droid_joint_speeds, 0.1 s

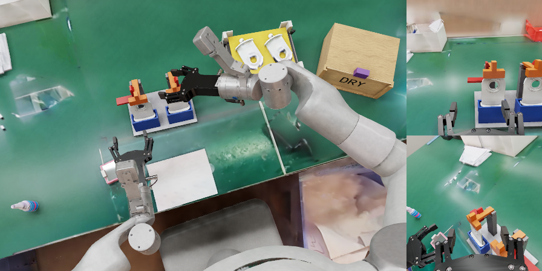R joints 33 36 -44 -97 64 35 9, 505 3 220, 48 78 -40, 72 -61 -33, 70. L joints -26 50 86 -110 -44 -20 61, 430 144 135, 97 -11 -20, -11 -99 1, 70. Camera 173 37 1036, 22 -8 -97, -33 -94 0

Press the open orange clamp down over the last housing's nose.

[0.00, 0.00, 0.00, 0.00, 0.00, 0.00, 0.00, 0.00, 0.00, 0.00, 0.00, 0.00, 0.00, 0.00, 0.00, 0.00]
